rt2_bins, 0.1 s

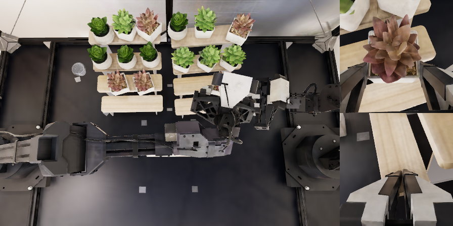R 168 -209 67, 11 86 -49, 99 -14 -1, 0. L 185 -149 145, 74 -17 -65, -20 -98 2, 50. Camera -4 -4 713, 21 0 -98, 0 -100 0

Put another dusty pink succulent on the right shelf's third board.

0 128 128 128 128 128 128 255 128 128 128 128 128 128 126
